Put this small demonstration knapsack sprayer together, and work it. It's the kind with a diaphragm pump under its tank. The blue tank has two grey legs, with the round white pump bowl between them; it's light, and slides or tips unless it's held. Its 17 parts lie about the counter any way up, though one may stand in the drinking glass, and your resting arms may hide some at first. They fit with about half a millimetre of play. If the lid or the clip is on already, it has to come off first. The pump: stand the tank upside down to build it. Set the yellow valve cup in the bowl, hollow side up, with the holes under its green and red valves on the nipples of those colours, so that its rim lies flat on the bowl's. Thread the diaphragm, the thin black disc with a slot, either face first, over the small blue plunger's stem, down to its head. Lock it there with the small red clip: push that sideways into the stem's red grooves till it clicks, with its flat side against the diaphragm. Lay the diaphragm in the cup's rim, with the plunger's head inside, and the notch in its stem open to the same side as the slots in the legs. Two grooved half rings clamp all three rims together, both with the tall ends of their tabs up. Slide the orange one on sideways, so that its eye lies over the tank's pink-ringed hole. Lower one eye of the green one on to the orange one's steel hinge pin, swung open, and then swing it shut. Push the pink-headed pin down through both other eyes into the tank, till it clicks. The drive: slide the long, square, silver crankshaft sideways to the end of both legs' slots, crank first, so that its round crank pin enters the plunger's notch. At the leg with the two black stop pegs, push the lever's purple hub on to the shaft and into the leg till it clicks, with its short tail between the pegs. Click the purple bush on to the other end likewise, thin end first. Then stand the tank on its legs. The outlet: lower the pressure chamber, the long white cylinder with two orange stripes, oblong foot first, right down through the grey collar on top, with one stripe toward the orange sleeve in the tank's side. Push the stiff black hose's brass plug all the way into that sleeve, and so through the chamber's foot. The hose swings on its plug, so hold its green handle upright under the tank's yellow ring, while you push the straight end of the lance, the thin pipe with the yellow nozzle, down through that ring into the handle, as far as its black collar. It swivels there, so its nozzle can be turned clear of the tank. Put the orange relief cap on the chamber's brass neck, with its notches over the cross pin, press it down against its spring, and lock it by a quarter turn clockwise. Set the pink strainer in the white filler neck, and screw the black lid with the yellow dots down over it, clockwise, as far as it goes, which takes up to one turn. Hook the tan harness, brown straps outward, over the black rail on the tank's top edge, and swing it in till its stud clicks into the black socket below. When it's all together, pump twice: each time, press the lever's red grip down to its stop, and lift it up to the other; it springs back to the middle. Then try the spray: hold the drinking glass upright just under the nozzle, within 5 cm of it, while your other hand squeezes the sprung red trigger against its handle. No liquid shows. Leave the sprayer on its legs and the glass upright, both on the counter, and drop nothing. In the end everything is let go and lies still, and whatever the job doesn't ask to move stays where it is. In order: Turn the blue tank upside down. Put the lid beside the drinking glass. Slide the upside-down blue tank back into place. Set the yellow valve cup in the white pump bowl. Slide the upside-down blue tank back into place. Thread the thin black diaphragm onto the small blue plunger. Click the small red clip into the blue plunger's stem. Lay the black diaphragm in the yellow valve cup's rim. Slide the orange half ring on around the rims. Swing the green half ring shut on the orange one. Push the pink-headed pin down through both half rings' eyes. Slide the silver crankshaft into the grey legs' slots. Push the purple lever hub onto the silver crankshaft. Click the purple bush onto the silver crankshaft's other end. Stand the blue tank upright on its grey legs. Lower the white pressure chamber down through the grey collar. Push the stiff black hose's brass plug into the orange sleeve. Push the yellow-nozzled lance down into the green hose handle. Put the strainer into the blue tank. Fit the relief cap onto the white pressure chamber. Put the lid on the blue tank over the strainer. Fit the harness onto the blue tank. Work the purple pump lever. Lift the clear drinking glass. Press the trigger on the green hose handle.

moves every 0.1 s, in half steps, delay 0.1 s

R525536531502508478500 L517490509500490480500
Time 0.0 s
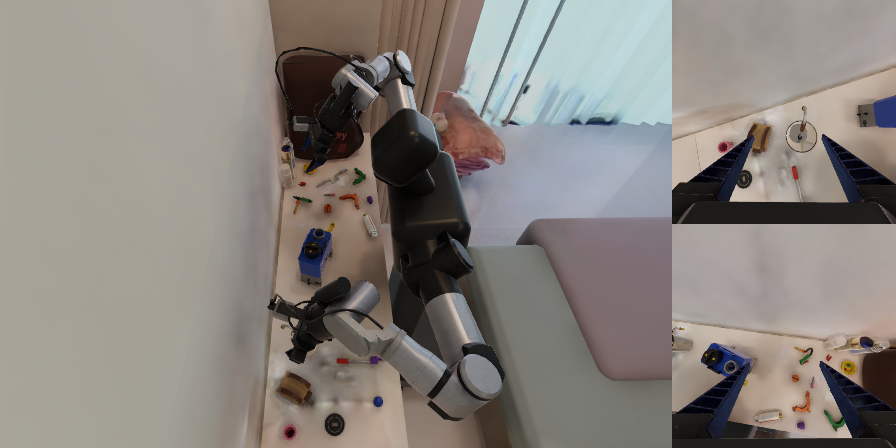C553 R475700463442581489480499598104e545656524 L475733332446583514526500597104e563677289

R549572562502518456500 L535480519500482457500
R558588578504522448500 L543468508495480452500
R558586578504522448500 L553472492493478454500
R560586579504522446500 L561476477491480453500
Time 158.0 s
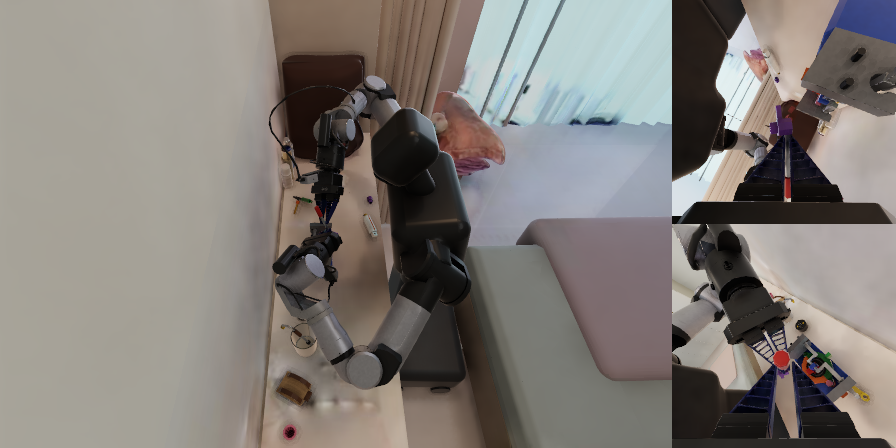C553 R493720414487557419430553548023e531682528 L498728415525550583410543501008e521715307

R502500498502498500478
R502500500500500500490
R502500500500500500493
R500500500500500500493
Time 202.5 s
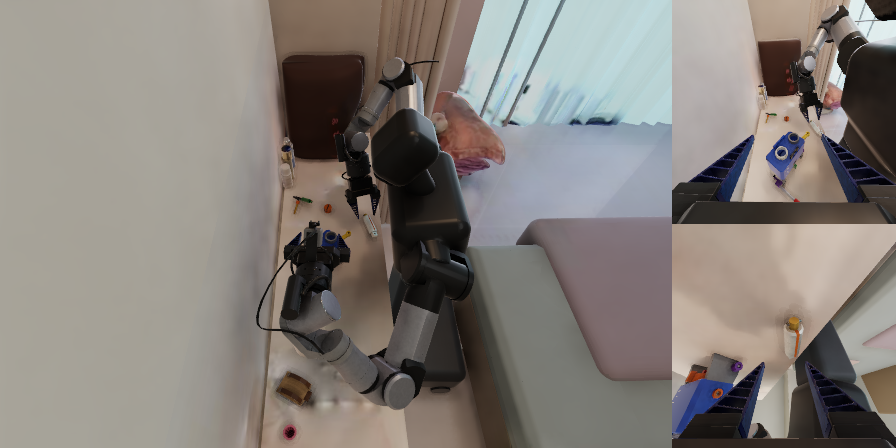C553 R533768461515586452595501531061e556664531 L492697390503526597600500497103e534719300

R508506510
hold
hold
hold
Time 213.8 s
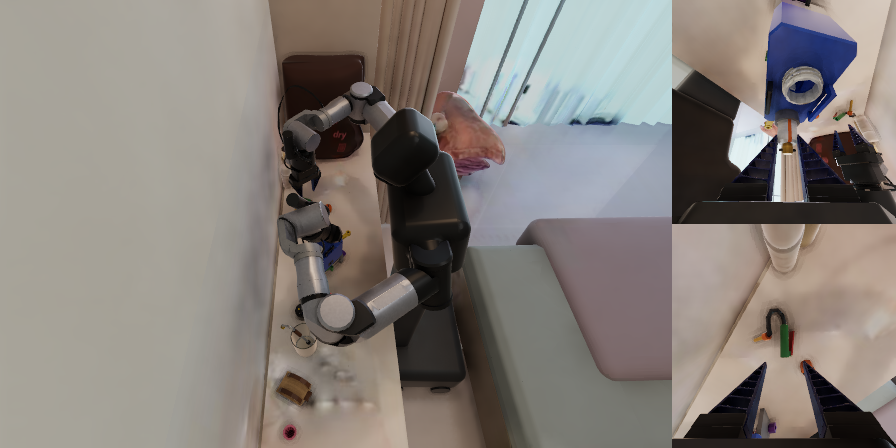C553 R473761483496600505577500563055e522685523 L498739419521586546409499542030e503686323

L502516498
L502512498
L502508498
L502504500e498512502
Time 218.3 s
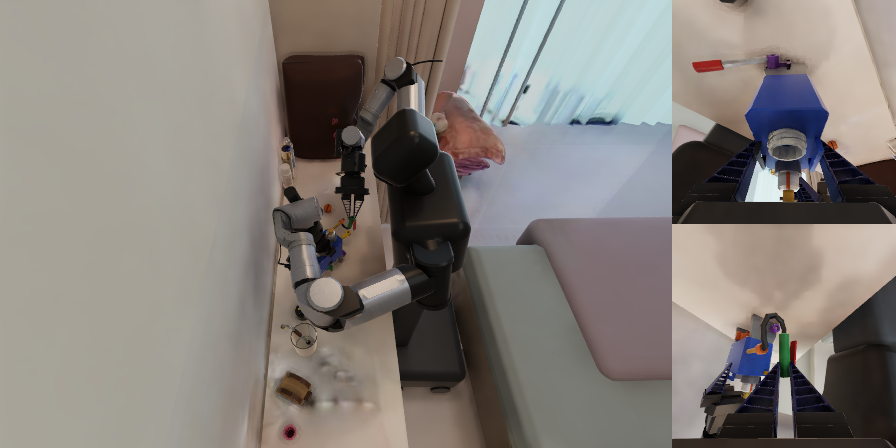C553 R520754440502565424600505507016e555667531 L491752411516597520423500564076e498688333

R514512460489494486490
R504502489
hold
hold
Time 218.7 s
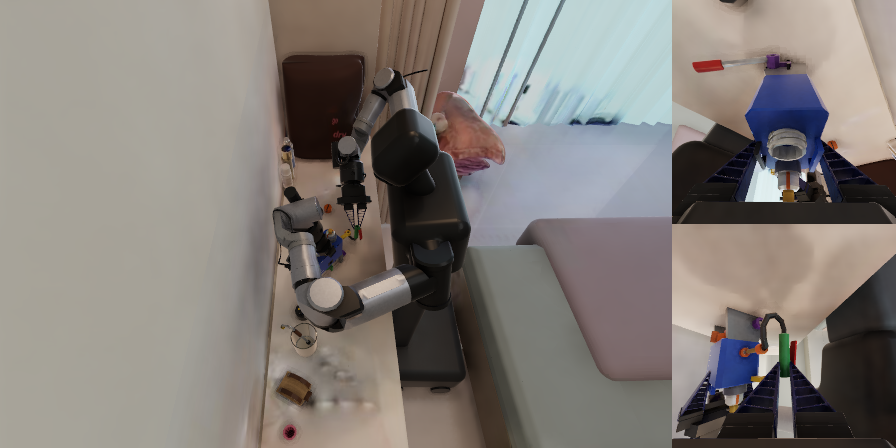C553 R521755435508561421600499509016e549675533 L491752411516597520423500564076e498688333

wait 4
R499500496504500501490
R497500493506502499490
R495498493
hold
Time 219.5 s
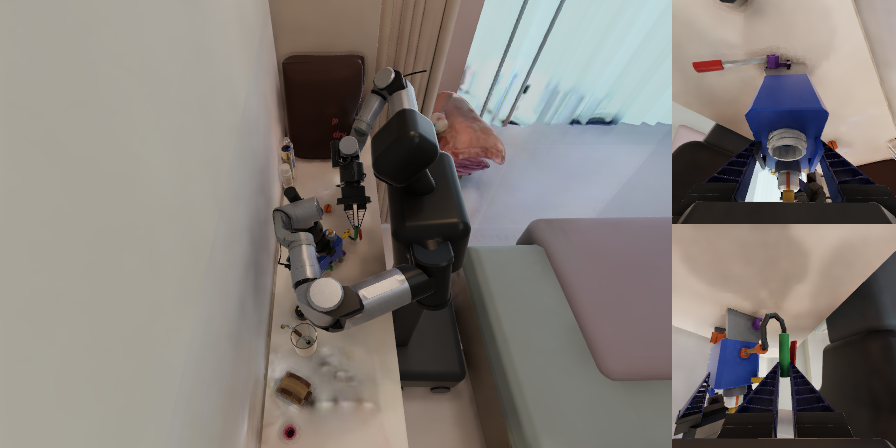C553 R521755435508563423600499509016e549675533 L491752411516597520423500564076e498688333

R495500495
R493500493
R491500492
R489500492
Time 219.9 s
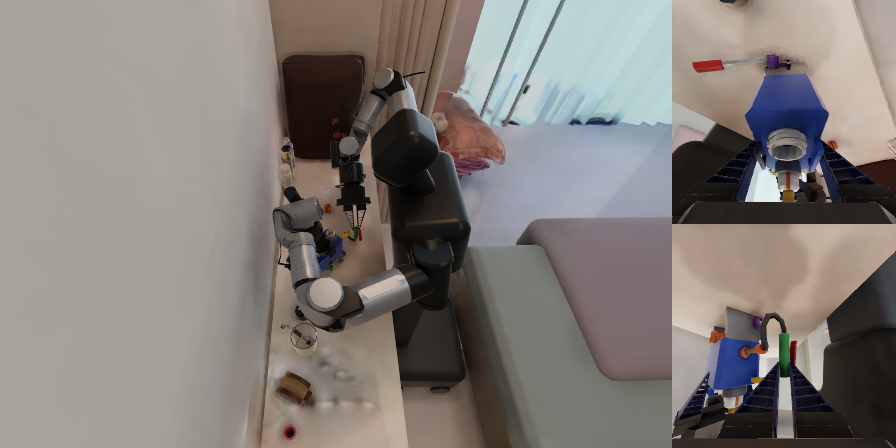C553 R521755434508563423600498509016e548676533 L491752411516597520423500564076e498688333

R489498492
R491498496 L504502503
R491498496 L504502503
R491498496 L504502503
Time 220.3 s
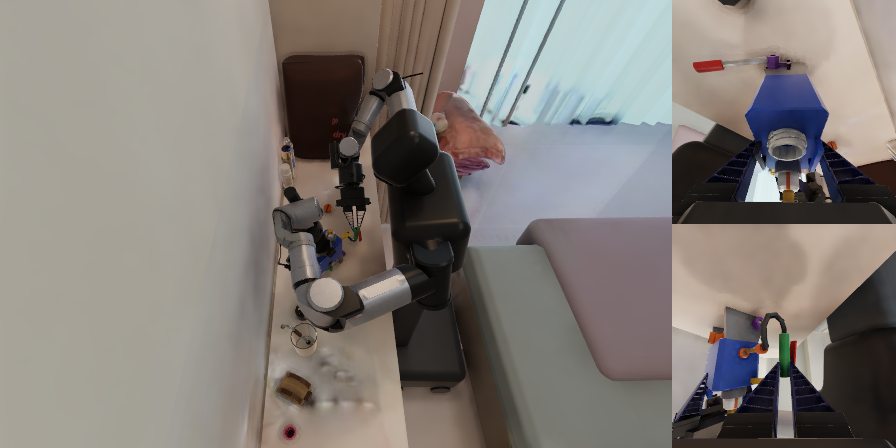C553 R521755433509563423600498510016e548676533 L491752410516597520423500564076e498688333

R491498496 L504502503
R490498498 L504502503
R490500498 L504502503
R490500498 L503502505
R490498498 L503502505
R490498498 L504502503
R490498498 L504502503
R490498498 L503502505
R490498498 L503502505
R494498501 L504502503
R495498505497500504490 L504502503
R498498508 L503502505
R502500509498500502490 L503502505
R503500505 L504502503
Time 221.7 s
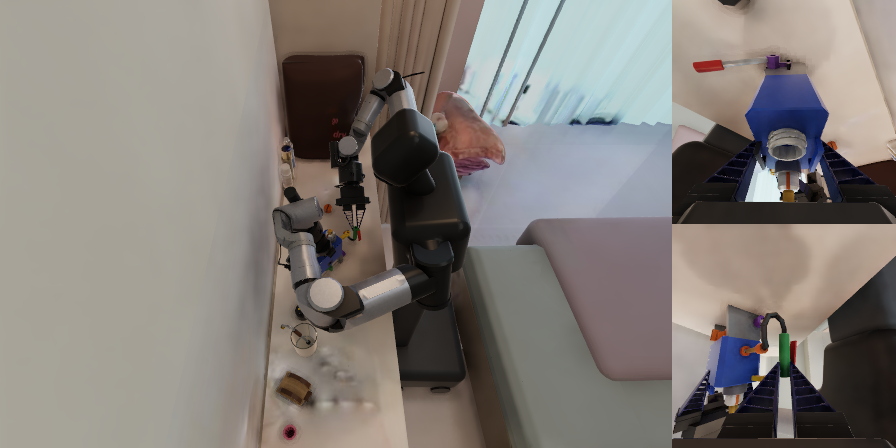C553 R520755434508562422599500510016e548675533 L491752410516597520423500564076e498688333

R501502504 L504502503
L504502503
L504502503
L504502503
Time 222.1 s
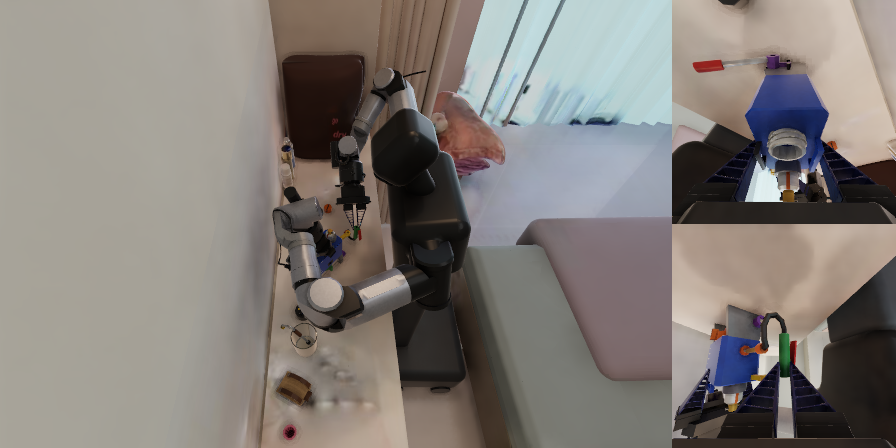C553 R521755434508562422600500510016e549675533 L491752410516597520423500564076e498688333

L504502503
L504502503
L504502503
L504502503
L504502503
L504502503
L504502503
L504502503
L504502503
L504502503
L504502503
L504502503
R498500498 L504502503
R499502496 L504502503
R496500491 L504502503
R492500490 L504502503
R492498490 L504502503
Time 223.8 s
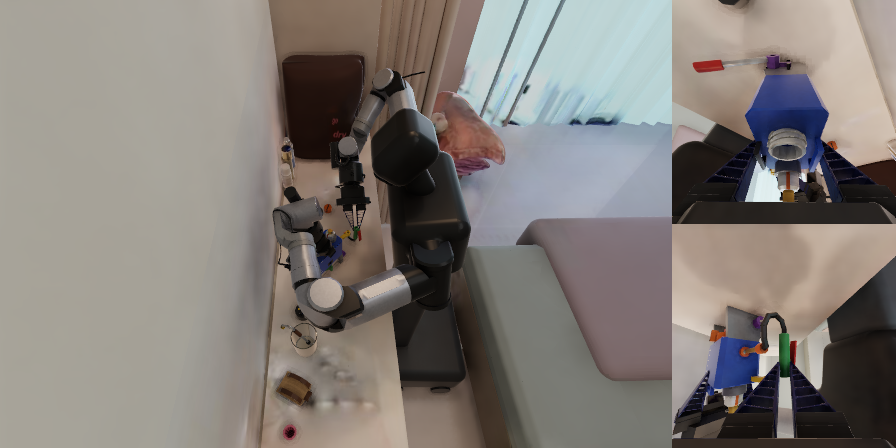C553 R520755433508562422599500510016e548676533 L491752410516597520423500564076e498688333

R491498492 L504502503
R493498493 L504502503
R497500495 L504502503
L504502503
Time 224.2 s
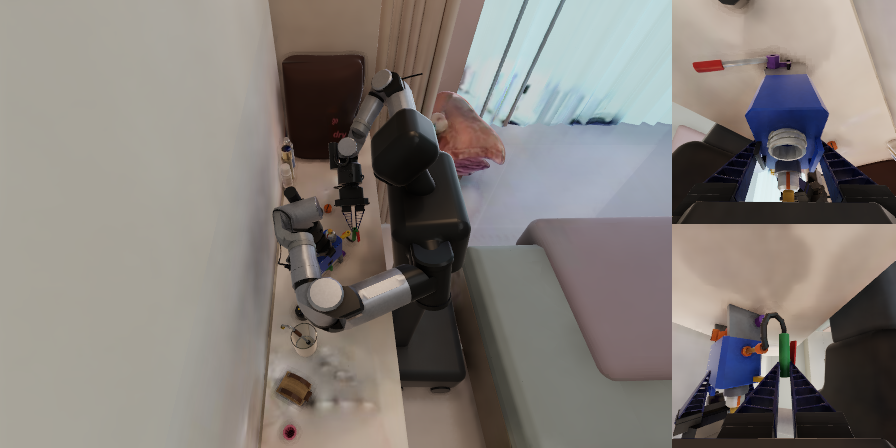C553 R519755432508562422600500510016e547677533 L491752410516597520423500564076e498688333

L504502503
L504502503
L504502503
L504502503
L504502503
L504502503
L504502503
L504502503
L504502503
L504502503
R493498493 L504502503
R487498483 L504502503
R485500481 L504502503
R485500481 L504502503
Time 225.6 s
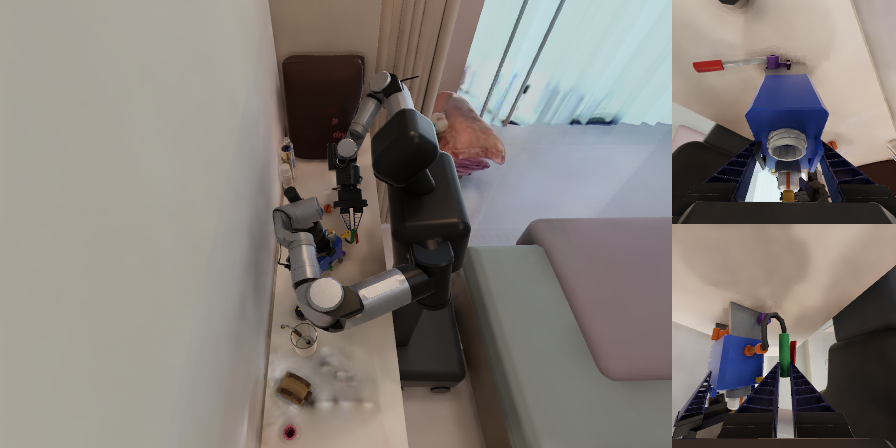C553 R517755430507562422600500510016e545679533 L491752410516597520423500564076e498688333

R487500483 L504502503
R489500486 L504502503
R490500488
R490500488
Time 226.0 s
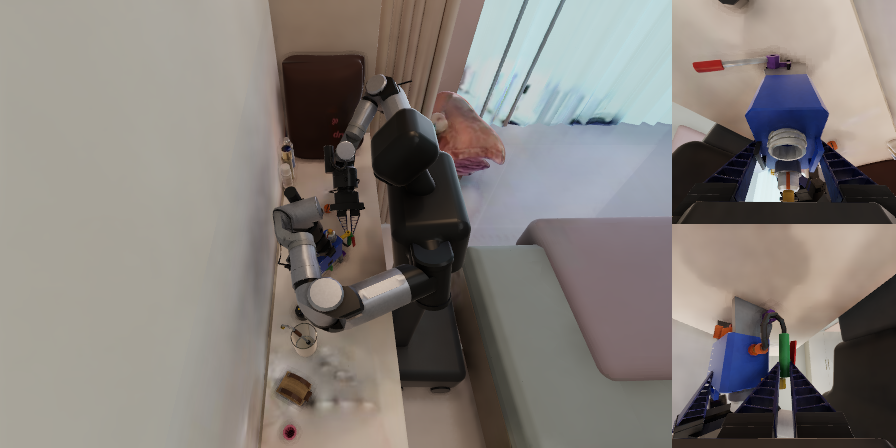C553 R515755427507562422600500510016e541682532 L491752410516597520423500564076e498688333

R490500488
R490500488
R495500493
R498498498 L504502503
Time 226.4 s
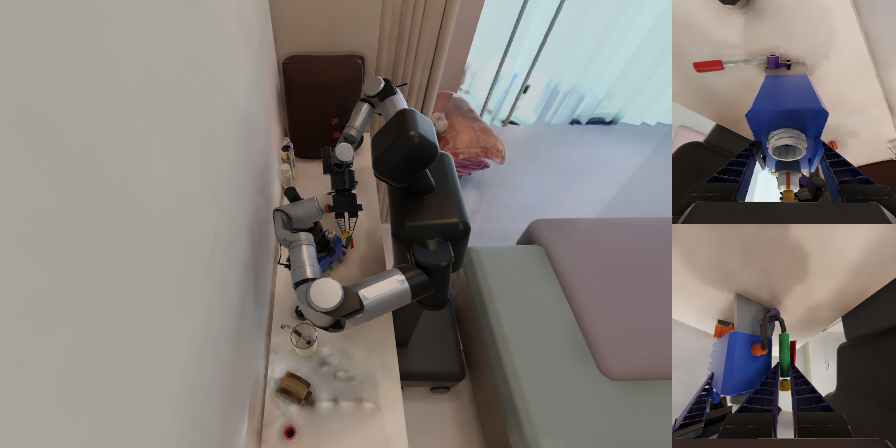C553 R513755425508562422599500510016e539683532 L491752410516597519423500564076e498688333

L503502505
L503502505
L503502505
L503502505
L503502505
L503502505
L503502505
L503502505
L503502505
L503502505
L503502505
L503502505
L503502505
L503502505
L503502505
R498500500496500497490 L503502505502500498524
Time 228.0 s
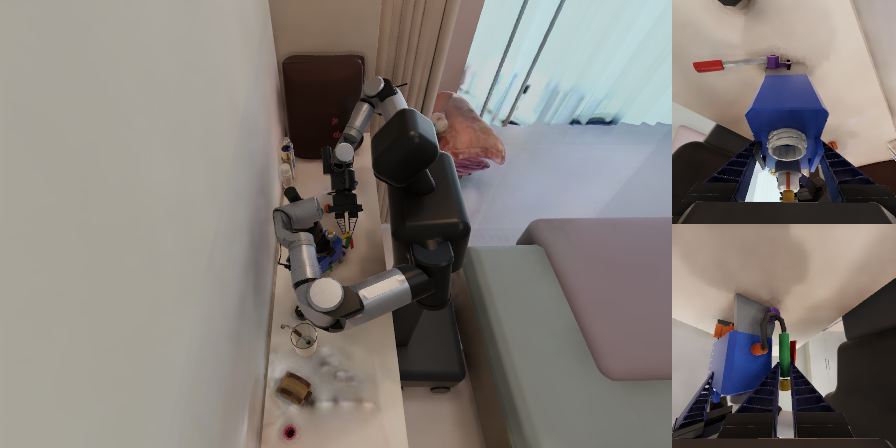C553 R513755425508562422599500510016e539683532 L491752410516597519423500564076e498687333

R498498500495500495490 L503502505502500498524
L497466495500500498520
R501504504 L490428486
R501504504 L475422469502482502500
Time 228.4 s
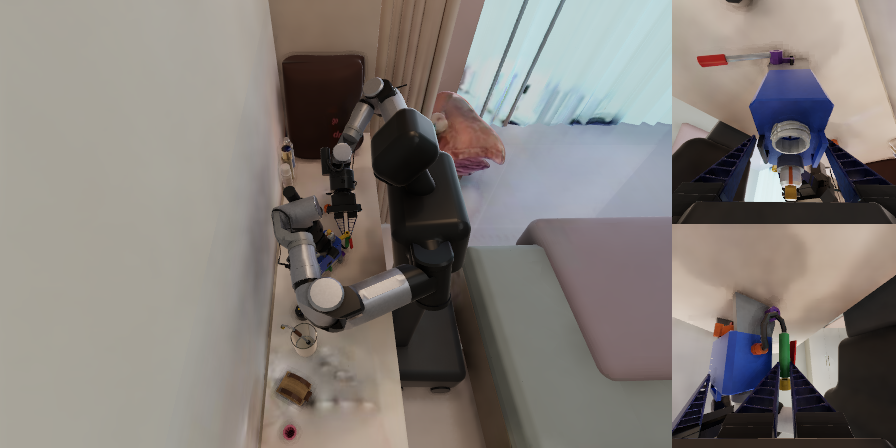C553 R513754425508560420600499510016e539684532 L491746409518596520423501564098e499685330

R503504505 L475442452502464502500
R504504503 L473474419500436502487
R504504503 L470496403500414502487
R504504503 L473510387498406498481
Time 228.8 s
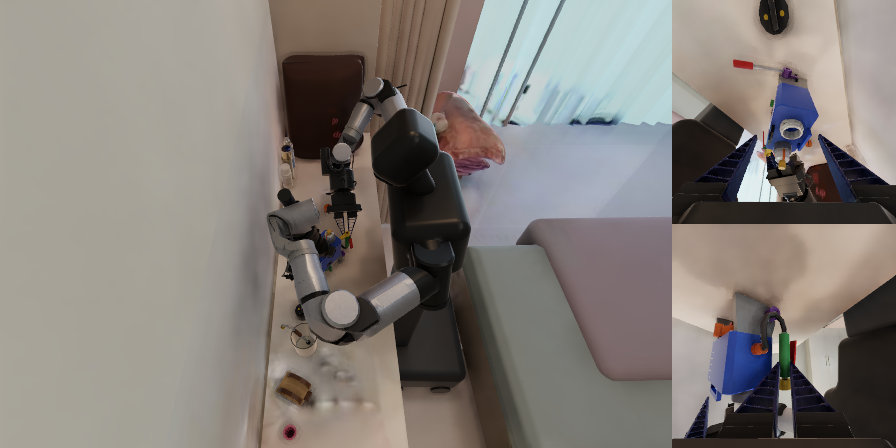C553 R513754425509560420600499510016e539684532 L484739394506597525403500523087e508679317

R504504503 L475510385499406496487e584494412
R504504503 L474512379493404493480e576494433
R504504503 L474512379490404488486
L472514383483408482482
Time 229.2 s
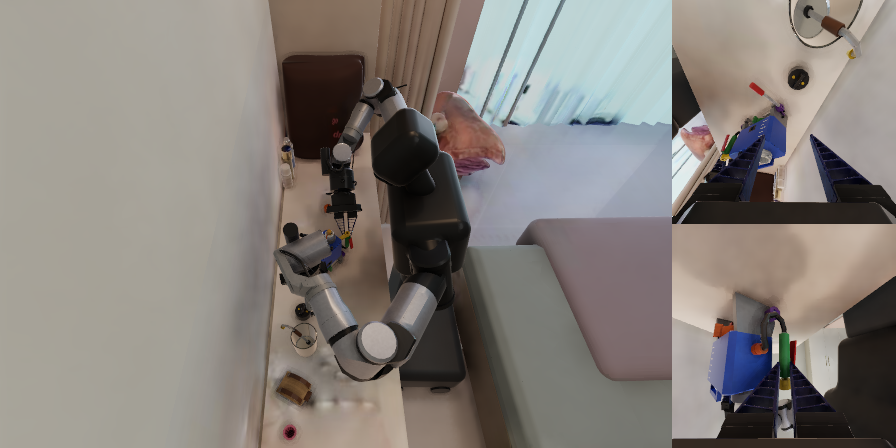C553 R513755425509560420600499510016e539684532 L478741370494598521412504453063e522677303

L472516383477412479488
L469514386474414477483
L469514386472416474488
L480508435483452482493
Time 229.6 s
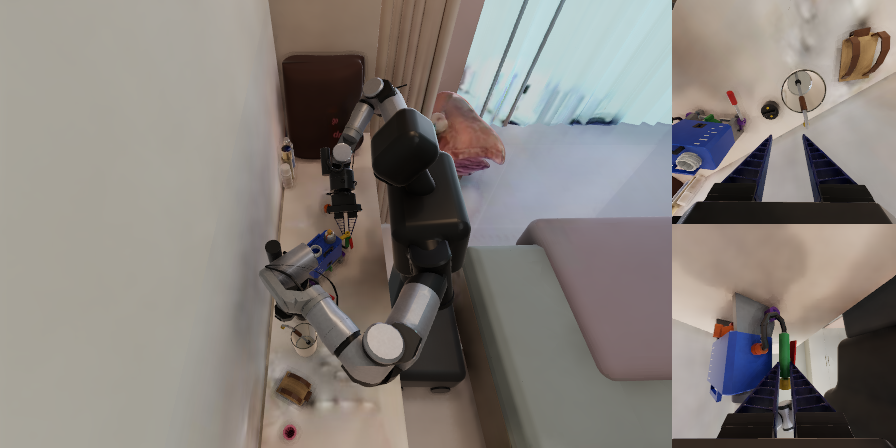C553 R513755425509560420600498510016e539684532 L473745346504600501458502409042e523676302

L491500482495486495500
L498496502
hold
hold
